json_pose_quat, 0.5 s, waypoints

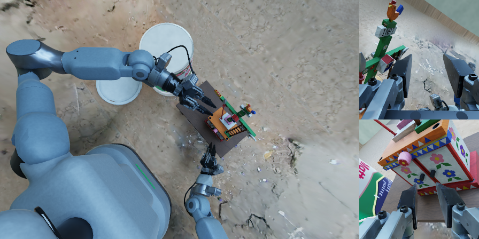R 404 -103 255, 80 51 -33, 26 -77 -58, 24. L 443 27 563, 31 -94 -12, -81 -33 49, 38. Camera 274 3 1205, 9 11 -99, 77 -64 0
{"right": {"position": [0.404, -0.103, 0.255], "rotation": [0.334, -0.813, 0.037, -0.475], "gripper": 0.024}, "left": {"position": [0.443, 0.027, 0.563], "rotation": [0.514, 0.699, -0.269, 0.419], "gripper": 0.038}}

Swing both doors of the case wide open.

{"right": {"position": [0.417, -0.096, 0.239], "rotation": [0.416, -0.770, 0.213, -0.434], "gripper": 0.025}, "left": {"position": [0.432, 0.013, 0.440], "rotation": [0.557, 0.729, 0.017, 0.398]}}
